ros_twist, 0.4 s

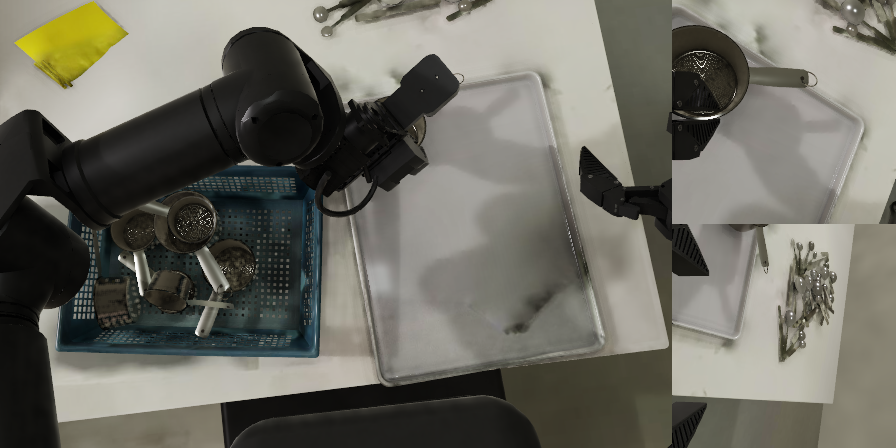R 378 -347 145, 79 20 -58, 25 -97 1, 108. L 412 -107 64, 25 -31 -92, -86 -50 -6, 7. Camera 163 -6 862, 20 1 -98, -12 -99 -4

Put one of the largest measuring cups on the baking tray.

right_twist: {linear: {x: 0.000, y: 0.000, z: 0.000}, angular: {x: 0.00, y: 0.00, z: 0.00}}
right_gripper: {position: 0.108}
left_twist: {linear: {x: 0.002, y: 0.001, z: -0.020}, angular: {x: 0.00, y: 0.00, z: 0.00}}
left_gripper: {position: 0.000}
